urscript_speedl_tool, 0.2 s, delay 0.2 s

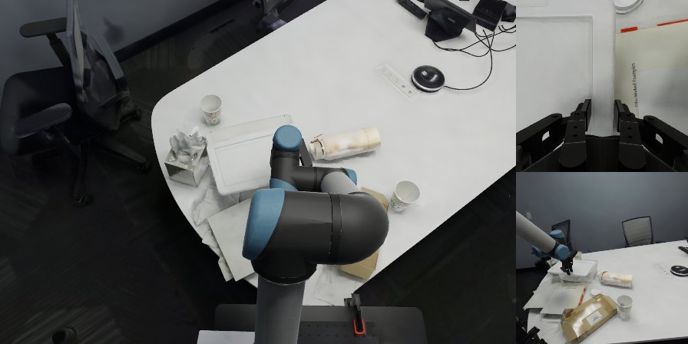R 73 1150 578, -3 99 11, 28 12 -95, 27. Camera 1310, 0 89 46, 100 0 0

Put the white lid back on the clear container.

speedl(in_tool([0.002, -0.042, 0.005, 0.00, 0.00, 0.00]), a=5)
rq_move(255)
